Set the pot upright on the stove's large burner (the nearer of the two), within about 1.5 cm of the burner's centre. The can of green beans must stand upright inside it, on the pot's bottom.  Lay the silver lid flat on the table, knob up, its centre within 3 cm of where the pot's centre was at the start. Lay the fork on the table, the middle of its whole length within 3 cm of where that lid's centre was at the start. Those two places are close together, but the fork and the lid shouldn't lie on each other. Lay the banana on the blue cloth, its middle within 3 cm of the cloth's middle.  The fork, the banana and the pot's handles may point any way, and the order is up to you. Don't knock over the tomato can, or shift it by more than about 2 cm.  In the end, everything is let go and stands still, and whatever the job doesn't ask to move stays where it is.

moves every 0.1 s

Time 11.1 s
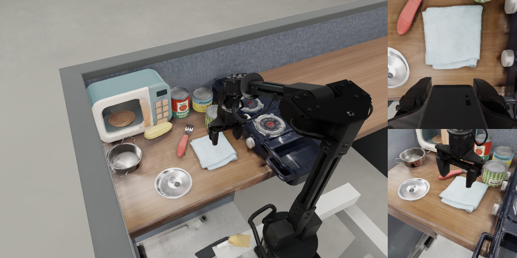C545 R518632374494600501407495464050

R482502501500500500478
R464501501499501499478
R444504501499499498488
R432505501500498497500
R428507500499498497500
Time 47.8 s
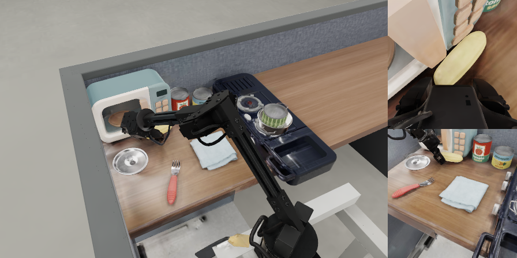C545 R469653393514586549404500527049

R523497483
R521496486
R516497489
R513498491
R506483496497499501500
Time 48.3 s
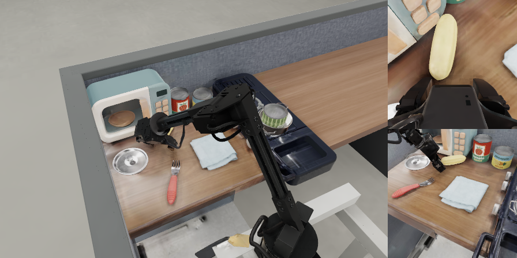C545 R478652387513587548403500526049

R502467501495500502500
R499475509486499504500
R499489517477497505500
R501497518481499505500
R504503517488501503500
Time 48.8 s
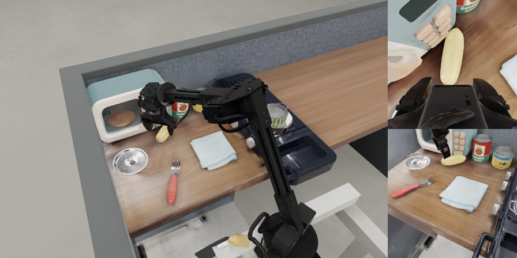C545 R477642393505597525403498524049

R502504507494500501500
R501502502
R500502498
R500501498
R500501498
R500502498
R500501498
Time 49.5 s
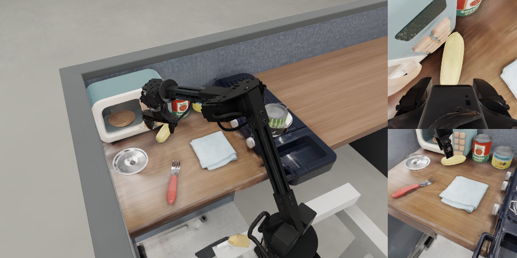C545 R477643394504597522403498524050

hold
hold
R496513496506503497500
R493526494514506495500
R497527497510504496500
R498522498503500498500
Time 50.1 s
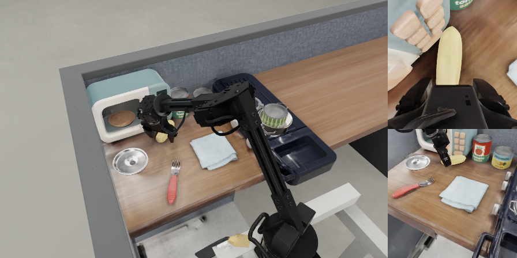C545 R477651393511594531405501530050

R501511504
R502507505
R502504504501501500460
R502501503502501500460
R501500502502500500464
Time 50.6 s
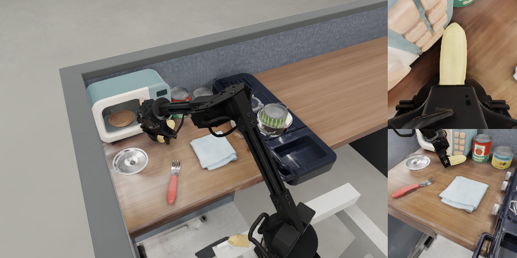C545 R477653394511594532405501530028

R500500503501500501473
R500500502501500501473
R500500502501500501473
R502491493
R503483484502499501490
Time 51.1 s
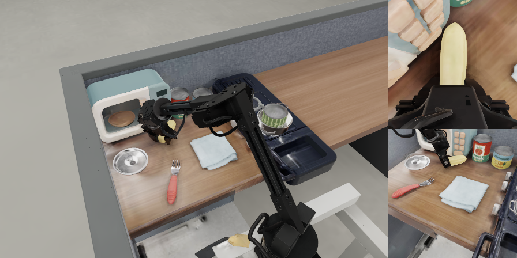C545 R478653392512594532405501531027

R503481485
R500480493500499501490
R497484495
R499488496
R499492497
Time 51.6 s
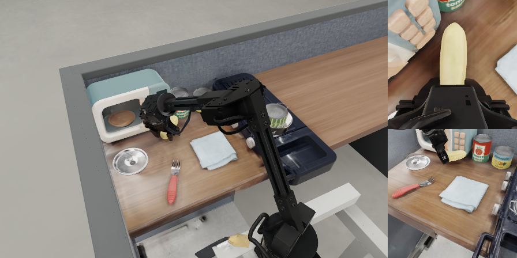C545 R479646391510594534405499531027

R497494497
R498498497
R498498497
R497497497
R498497498
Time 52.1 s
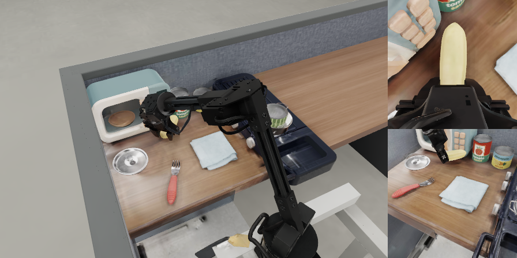C545 R479646390510594533405500531027

R499498498
R499499499
hold
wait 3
R517498493500503500490
R532497487500505500490
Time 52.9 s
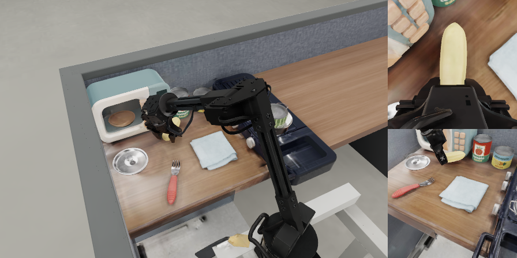C545 R483646387512594531405502531027

R550495482501509500490
R560494479502512501490
R560503482501512500490
R552510486502510500490
R531516492501505500490
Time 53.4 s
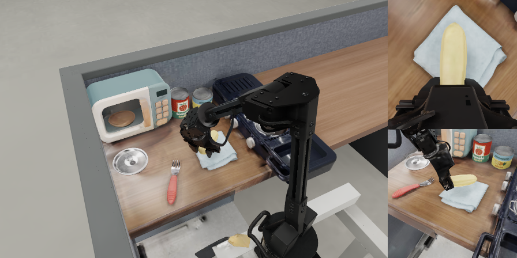C545 R507648376517594530410502545027

R514516498
R504512501
R503510500
R503507501500501500522
R503504501500501500522
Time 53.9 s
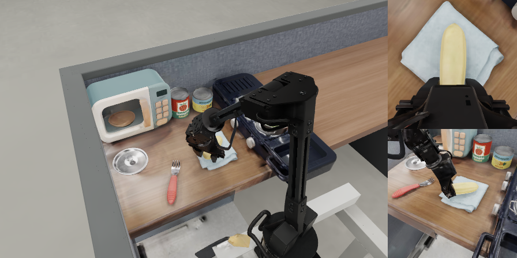C545 R509651376516594531411500545037

R502502501500501500517
R502502501
R503502501
R502502501
R501502501
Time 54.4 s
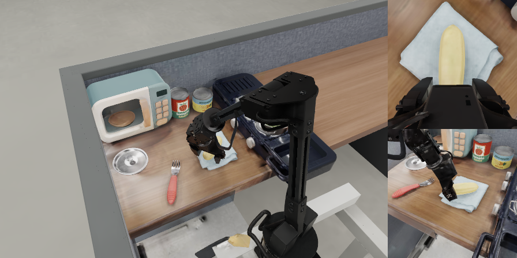C545 R509651376516594530411500545047

hold
hold
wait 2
R500483500
R500467500
R496450490495501503500
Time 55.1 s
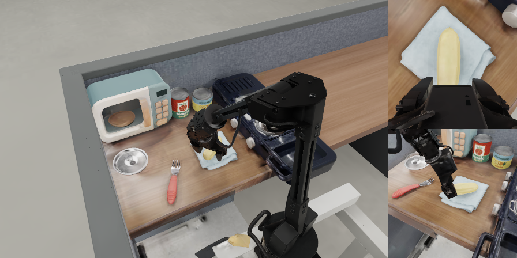C545 R510645375517595528411503546047

R490438484492501507500
R486443475487500511500
R483451469483499513500
R487465475487499509500
R490476483493499506500
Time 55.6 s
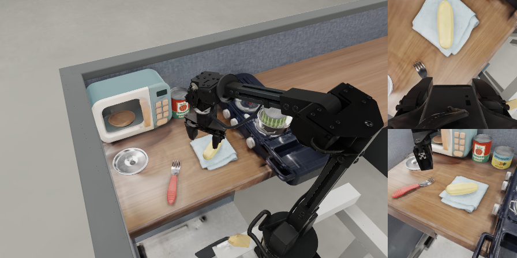C545 R505623364504600505413502549047

R493485487495498504500
R494488489497498504500
R495492493499498502500
R496495496
R497496497
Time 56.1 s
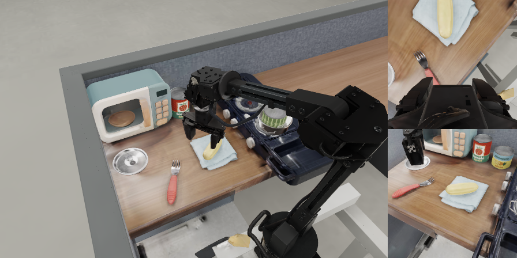C545 R504620361502600502412501548047

R497496498
R498497498
R497497498
R498497498
R499498499
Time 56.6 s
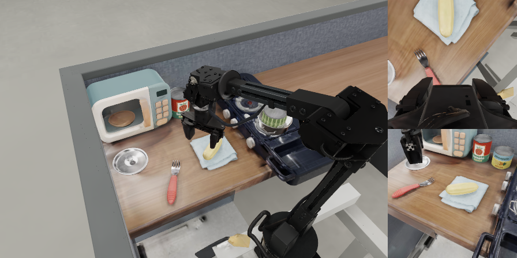C545 R504619360501600502412501548047

hold
hold
hold
hold
hold
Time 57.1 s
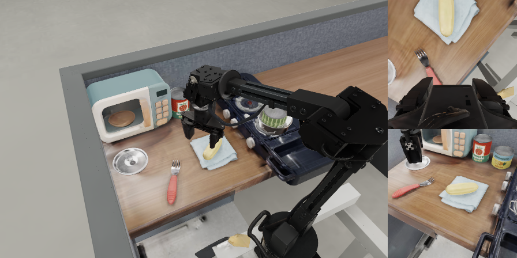C545 R504619360501600502412500548047

hold
hold
hold
hold
hold
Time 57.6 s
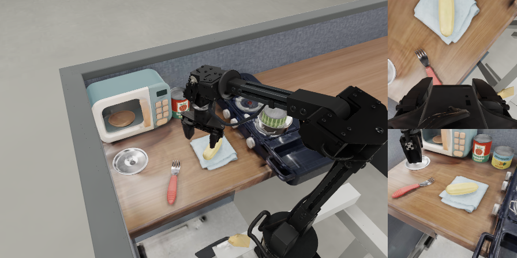C545 R504619360501600501412500548047

hold
hold
hold
hold
hold
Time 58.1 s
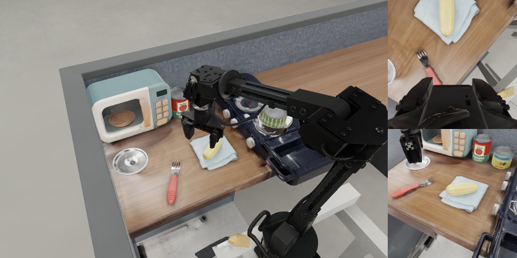C545 R504619360501600501412500548047

done
